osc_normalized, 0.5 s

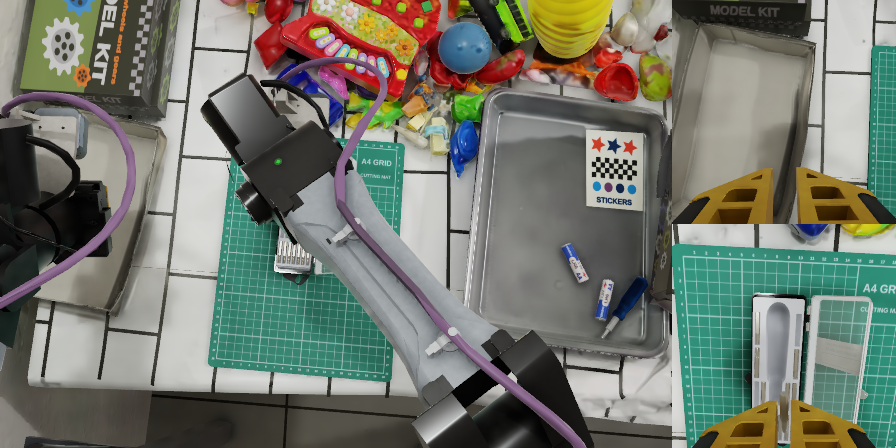R 344 47 97, 24 2 -97, 8 -100 0, 2. L 291 259 174, 48 5 -88, 10 -100 -1, 7. Camera 143 -13 849, 21 2 -98, 10 -99 0

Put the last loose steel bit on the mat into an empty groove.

[-0.105, 0.032, -0.117, -0.012, -0.015, -0.011, 1.00, 0.000, 0.000, 0.000, 0.000, 0.000, 0.000, 0.84]
